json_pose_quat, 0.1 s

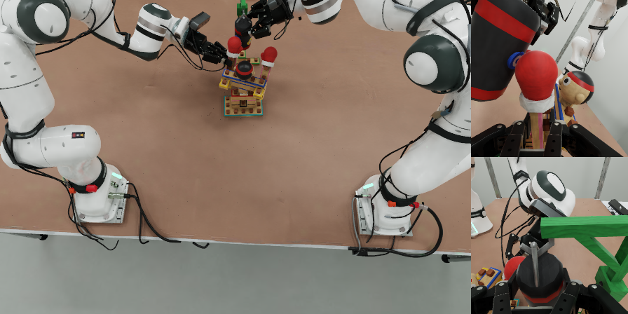R 498 11 296, -5 86 -51, 100 6 1, 61. L 420 56 208, -39 -90 -21, -84 26 48, 27. Camera -307 -3 1138, 36 2 -93, 5 -100 -1
{"right": {"position": [0.498, 0.011, 0.296], "rotation": [0.360, -0.592, -0.634, -0.343], "gripper": 0.061}, "left": {"position": [0.420, 0.056, 0.208], "rotation": [0.598, 0.577, -0.521, 0.198], "gripper": 0.027}}

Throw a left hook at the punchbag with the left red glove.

{"right": {"gripper": 0.021}, "left": {"position": [0.419, 0.059, 0.208], "rotation": [0.592, 0.587, -0.512, 0.206], "gripper": 0.000}}
